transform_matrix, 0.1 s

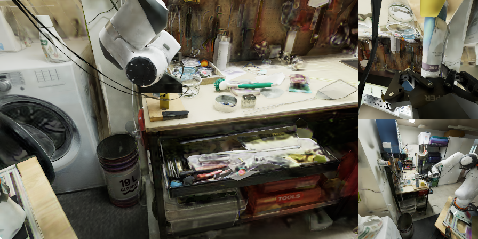R 633 68 193, 70 70 -17, -71 70 -1, 89. Camera 154 -569 416, 56 63 -54, 75 -66 -1
matrix: -0.111 -0.709 0.696 0.633 -0.132 0.705 0.697 0.068 -0.985 -0.015 -0.172 0.193; gripper: 0.089

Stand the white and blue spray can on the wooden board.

matrix: -0.118 -0.734 0.669 0.591 -0.125 0.680 0.723 0.045 -0.985 0.002 -0.172 0.219
